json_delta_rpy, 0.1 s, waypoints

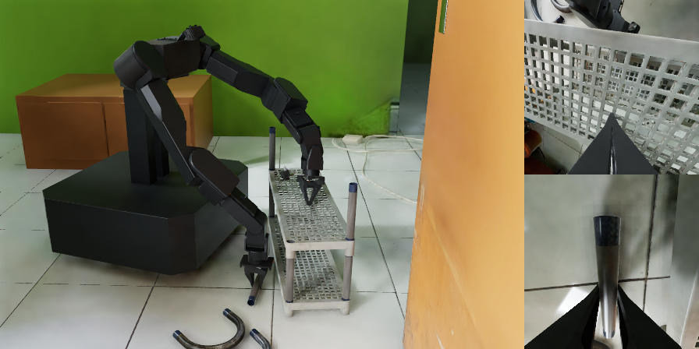R 399 -214 18, -1 0 -100, 98 17 -1, 23. L 521 -41 263, 5 -31 -95, -56 78 -28, 0. Camera 946 -1666 972, -32 88 -34, 94 34 0

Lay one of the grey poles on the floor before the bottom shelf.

{"right": {"position": {"x": 0.3, "y": -0.2, "z": 0.6}, "rotation": {"roll": 0.6, "pitch": -0.4, "yaw": 0.0}, "grip": 0.00}, "left": {"position": {"x": -10.4, "y": 3.4, "z": -13.4}, "rotation": {"roll": 0.5, "pitch": 1.1, "yaw": 0.2}}}
